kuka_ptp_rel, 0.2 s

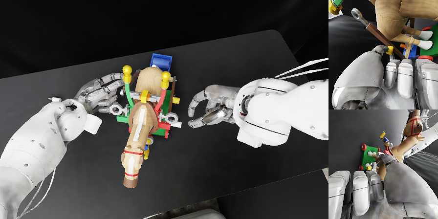R joints 130 -36 -56 112 -10 -18 -21, 410 -67 192, -21 63 -75, -80 33 50, 23, tips -39 -85 193, -36 -113 193, -18 -80 94, 2 -81 88, 23 -81 82. L joints 77 -28 -19 45 11 25 8, 583 89 152, 5 -99 12, 65 -6 -76, 15, tips -37 88 191, -38 112 193, -17 77 97, 3 78 91, 24 78 85. Camera 265 36 727, 33 -7 -94, -21 -98 0

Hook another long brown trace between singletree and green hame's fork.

R: GRIP(24.6)
L: PTP_REL {A1 -1.09, A2 0.40, A3 -0.06, A4 -0.95, A5 -1.30, A6 0.59, A7 3.22}
L: GRIP(0.0)
